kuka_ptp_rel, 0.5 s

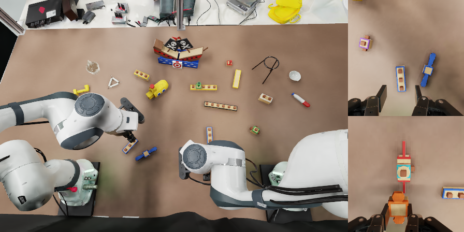R joints 47 3 37 -140 -3 128 -7, 44 -121 131, -2 -24 -97, 100 2 -2, 31. L joints -50 -30 -11 -163 -6 132 -11, 174 239 202, 0 1 -100, -70 -72 -1, 49. Camera 10 0 946, 31 4 -95, 1 -100 -4

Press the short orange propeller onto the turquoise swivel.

R: PTP_REL {A1 0.30, A2 0.87, A3 -0.47, A4 -0.39, A5 -0.75, A6 1.04, A7 0.44}
R: GRIP(0.0)
L: GRIP(49.4)
